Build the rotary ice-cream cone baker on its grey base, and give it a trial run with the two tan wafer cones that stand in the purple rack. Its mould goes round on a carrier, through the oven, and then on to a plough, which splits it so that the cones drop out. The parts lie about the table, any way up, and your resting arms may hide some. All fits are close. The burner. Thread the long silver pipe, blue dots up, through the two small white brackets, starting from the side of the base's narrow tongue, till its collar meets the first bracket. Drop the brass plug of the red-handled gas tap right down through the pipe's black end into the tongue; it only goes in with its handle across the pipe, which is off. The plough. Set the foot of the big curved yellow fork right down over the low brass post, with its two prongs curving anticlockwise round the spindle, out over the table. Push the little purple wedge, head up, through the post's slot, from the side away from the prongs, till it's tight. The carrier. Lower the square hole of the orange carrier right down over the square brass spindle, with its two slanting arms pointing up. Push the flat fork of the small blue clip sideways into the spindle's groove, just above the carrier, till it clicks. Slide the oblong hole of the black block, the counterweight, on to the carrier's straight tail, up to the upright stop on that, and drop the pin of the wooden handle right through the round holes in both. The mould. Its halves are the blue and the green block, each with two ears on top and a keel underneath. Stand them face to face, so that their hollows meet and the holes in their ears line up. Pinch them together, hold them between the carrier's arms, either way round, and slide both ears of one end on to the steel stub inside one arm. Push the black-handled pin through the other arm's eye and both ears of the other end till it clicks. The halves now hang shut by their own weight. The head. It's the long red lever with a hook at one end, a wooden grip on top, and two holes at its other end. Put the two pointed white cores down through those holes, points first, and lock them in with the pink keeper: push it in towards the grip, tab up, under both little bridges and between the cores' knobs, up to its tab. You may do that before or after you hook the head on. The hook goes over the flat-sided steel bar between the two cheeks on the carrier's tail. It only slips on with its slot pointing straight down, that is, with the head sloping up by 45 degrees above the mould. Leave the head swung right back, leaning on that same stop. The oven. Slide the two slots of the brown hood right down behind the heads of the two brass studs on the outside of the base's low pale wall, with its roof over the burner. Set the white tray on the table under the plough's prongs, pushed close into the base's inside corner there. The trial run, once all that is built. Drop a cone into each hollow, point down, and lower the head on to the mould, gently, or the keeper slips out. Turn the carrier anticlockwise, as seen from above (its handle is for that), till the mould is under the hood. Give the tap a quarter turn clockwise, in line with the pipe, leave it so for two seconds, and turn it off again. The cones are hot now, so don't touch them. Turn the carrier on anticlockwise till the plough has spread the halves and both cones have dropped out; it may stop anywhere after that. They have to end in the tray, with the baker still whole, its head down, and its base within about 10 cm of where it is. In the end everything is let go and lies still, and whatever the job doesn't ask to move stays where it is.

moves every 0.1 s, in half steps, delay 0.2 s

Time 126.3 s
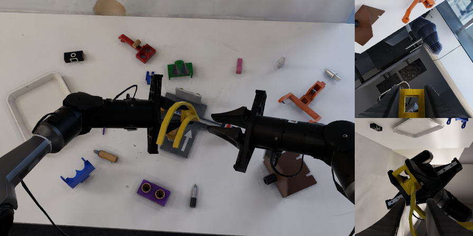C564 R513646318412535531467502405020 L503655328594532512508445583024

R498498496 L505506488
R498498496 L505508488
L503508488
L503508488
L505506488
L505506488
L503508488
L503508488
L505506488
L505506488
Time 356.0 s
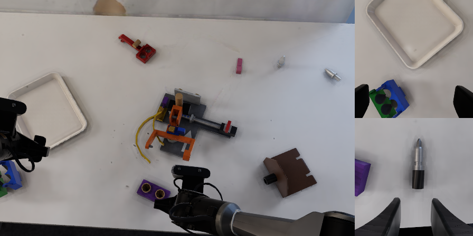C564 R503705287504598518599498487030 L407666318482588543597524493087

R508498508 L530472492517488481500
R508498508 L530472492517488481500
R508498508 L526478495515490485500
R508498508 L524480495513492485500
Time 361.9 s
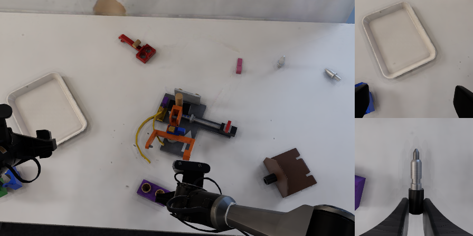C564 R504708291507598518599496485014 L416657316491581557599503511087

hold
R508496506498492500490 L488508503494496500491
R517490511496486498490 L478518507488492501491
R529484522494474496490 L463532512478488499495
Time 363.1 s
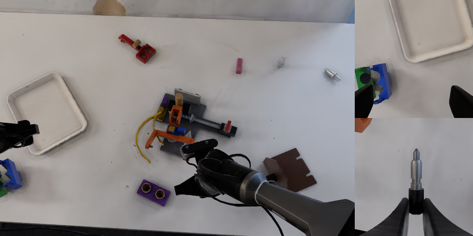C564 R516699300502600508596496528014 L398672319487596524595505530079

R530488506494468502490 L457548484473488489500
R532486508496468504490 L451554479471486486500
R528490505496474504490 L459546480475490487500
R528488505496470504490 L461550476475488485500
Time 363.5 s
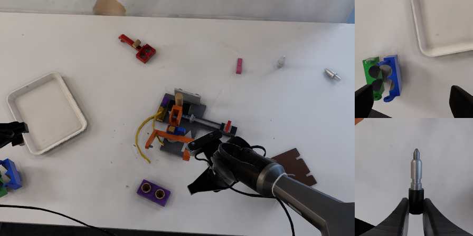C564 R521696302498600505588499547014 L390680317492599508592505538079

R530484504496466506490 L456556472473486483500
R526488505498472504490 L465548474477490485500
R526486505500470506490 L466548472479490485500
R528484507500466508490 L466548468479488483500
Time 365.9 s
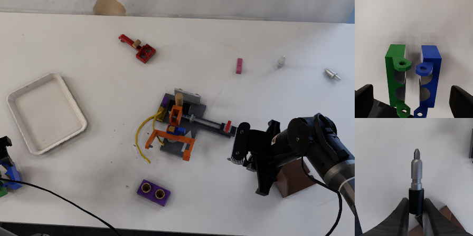C564 R538681308475597506527501596014 L378698309508598484587501549079

R502504496
R502504496
R502504496
R502504498
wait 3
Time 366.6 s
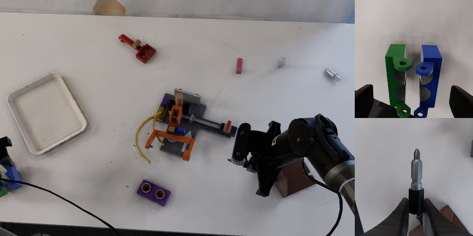C564 R538682307475597505527502596014 L378698309508598484587501549079

hold
L502522498500498500500
L504542496
L506556494500496500500
L506558496
L504546498
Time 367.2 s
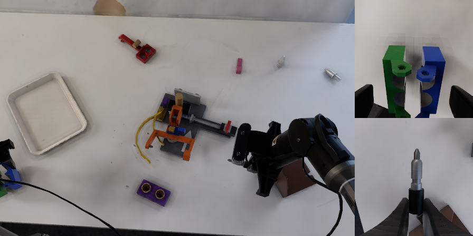C564 R538682307475597505527502596014 L379704308509598483587501549079

L502536500
L502524502
L504518502
L504508502502498500484
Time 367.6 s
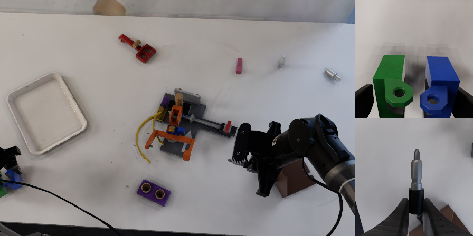C564 R538682307475597505527502596014 L379711307508598484587501549079

L504504504502498500484
L504500504502498500492
L502500504
hold
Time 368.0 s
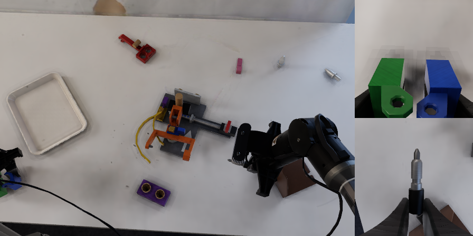C564 R538682307475597505527502596014 L379712307508598484587501549063

hold
L504498502500498500491
L504498502500498500491
hold
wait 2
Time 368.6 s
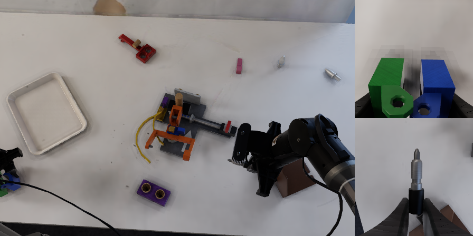C564 R538682307475597505527502596014 L379712307508598484587501550055

hold
L500500502500500500492
L500500502500500500492
hold
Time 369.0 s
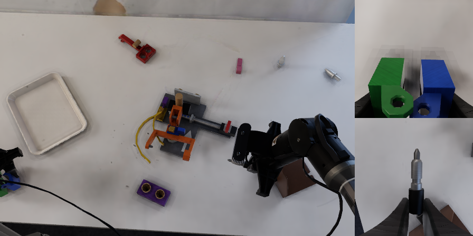C564 R538682307475597505527502596014 L379712307508598484586501550051

hold
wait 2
L500500502500500500491
L500500502500500500491
hold
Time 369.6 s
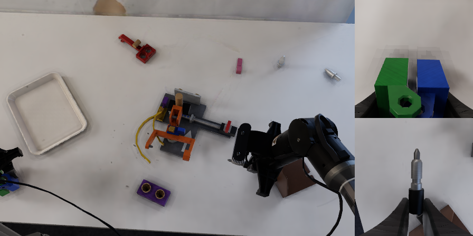C564 R538682307475597505527502596014 L379712307508598484586501551043

hold
hold
hold
L500500502502500500460
L500500502502500500460
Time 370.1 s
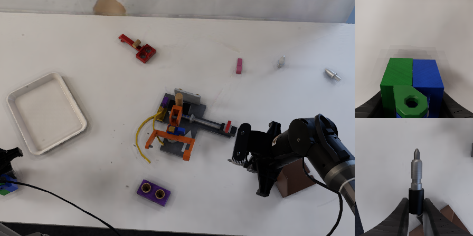C564 R538682307475597505527502596014 L379712307508598484586501551040

L500500502500500500460
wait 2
L500478500
L500458500
L500452500
L498448502
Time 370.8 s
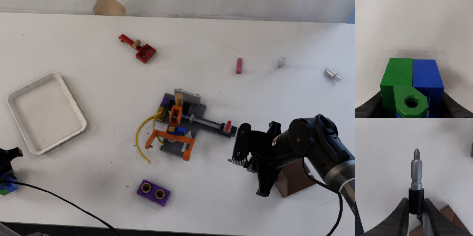C564 R538682307475597505527502596014 L379711307509598483586501551040

L498460502
L498472502
L496480500
L496482502
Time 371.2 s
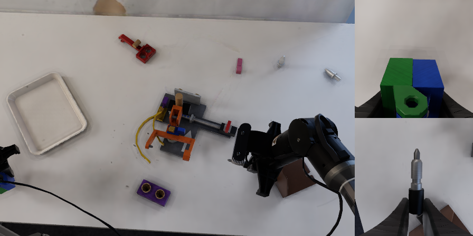C564 R538682307475597505527502596014 L380707307509598483586500551040

L496482502
L496482502
L496482502
L496482502
L496486502
L496492500
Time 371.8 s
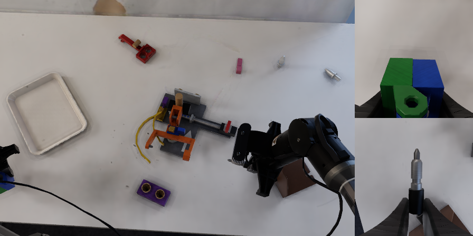C564 R538682307475597505527502596014 L380706307509598484586501551040

L498496498
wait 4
L522498501500496500490
L544496504500492500490
L570498502500486500490
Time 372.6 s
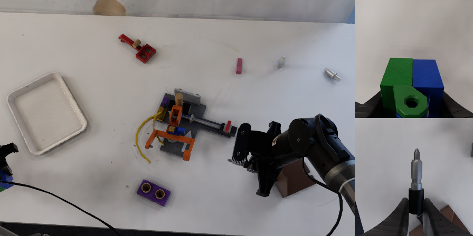C564 R538682307475597505527502596014 L380704307508598485586501551040

L586500501500482498490
L584502502500482498490
L584502506500480498490
L586502505502480500490
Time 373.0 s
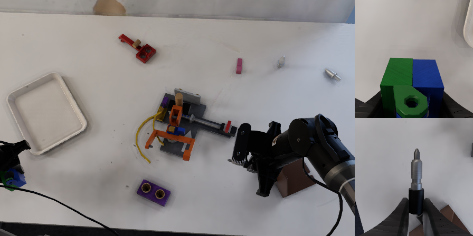C564 R538682307475597505527502596014 L391703308509598484582501557040

L588502505502478500490
L590502503502478500490
L590502503500478500490
L590502501500478500490
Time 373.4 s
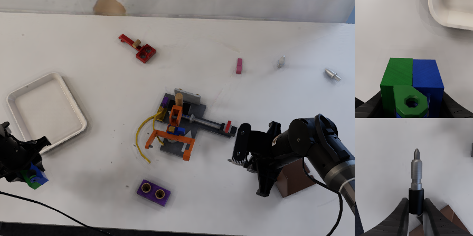C564 R538682307475597505527502596014 L406702309510598486576502566040

L590502501500478498490
L590502501502476498490
L590502501502476498490
L590502501500476500490
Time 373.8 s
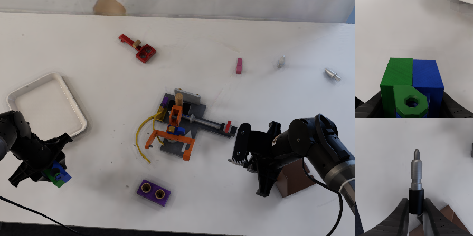C564 R538682307475597505527502596014 L420701309511598487568502573040

L590502499500476500490
L590502499500476498490
L590500501502476498490
L590498503502478498490
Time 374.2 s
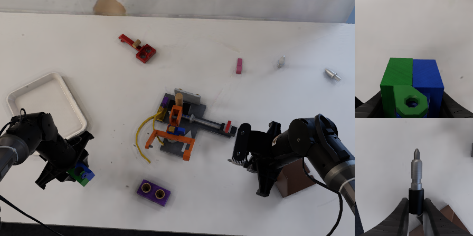C564 R538682307475597505527502596014 L435701309512598488559503581040

L591496507502478498490
L593496509502476498490
L595498509502476498490
L593502507500476498490
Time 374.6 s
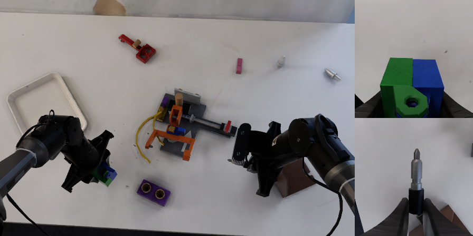C564 R538682307475597505527502596014 L449699308514599489550502586040

L592502505500476498490
L592502505500478498490
L594500503500478498490
L594502503500478498490
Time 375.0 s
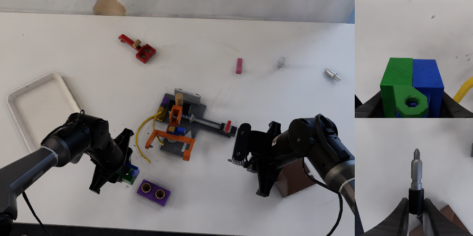C564 R538682307475597505527502596014 L464699308514598490540503592040

L588502503500478498490
L578504504500482500490
L562506507502486500490
L545514514502490500490
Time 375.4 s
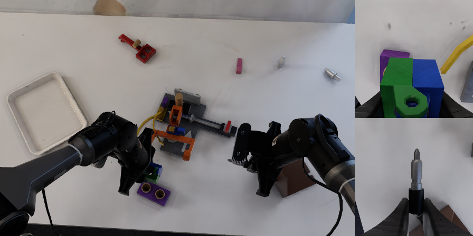C564 R538682307475597505527502596014 L478698308516598491529504596040

L533520520502494500490
L525522525
L521518523
L517518519
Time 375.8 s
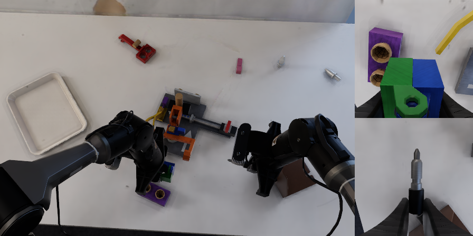C564 R538682307475597505527502596014 L483699309516598491525505597040

L515518519
L513518519
L511514517
L511514517
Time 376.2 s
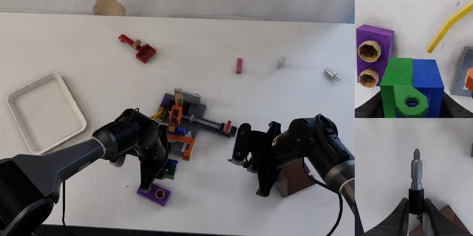C564 R538682307475597505527502596014 L485701311515598491525505597040

L509514520
L509512518
L507510514
L505508512
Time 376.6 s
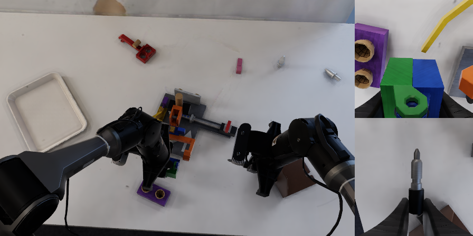C564 R538682307475597505527502596014 L486702312515598491525505597040

L505508512
L505508510
L505508510
L505508512
L505508510
L505508510
L505506510
L503506512
L503508512
L505506510
L505506512
L507506516
L507506520
L507508520504500498490
L505508520
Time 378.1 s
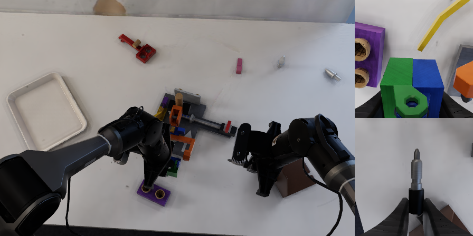C564 R538682307475597505527502596014 L487702313516598492525504597040

L505508520
L507506520
L507506520
L509506516
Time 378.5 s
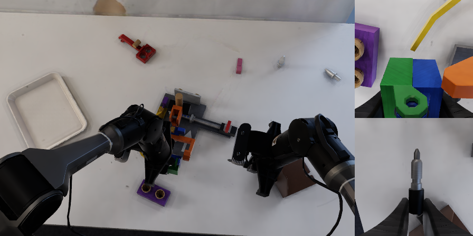C564 R538682307475597505527502596014 L487702315516598492524504597040

L509506512
L508508508
L508508508
L507508510
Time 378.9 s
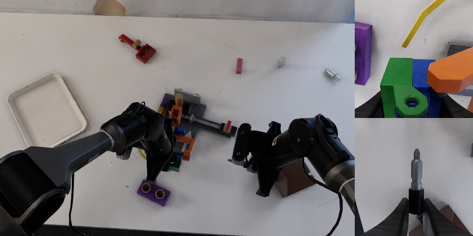C564 R538682307475597505527502596014 L488702316517598493524503597040

L507506512
L507506514
L505506516
L505508516
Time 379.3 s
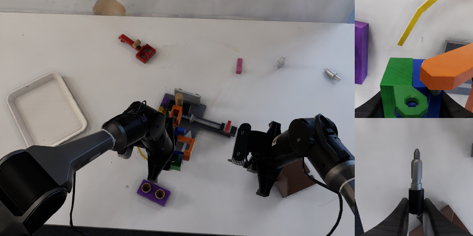C564 R538682307475597505527502596014 L489702317517598493524503597040

L505506516
L503506516
L501506518
L501506514
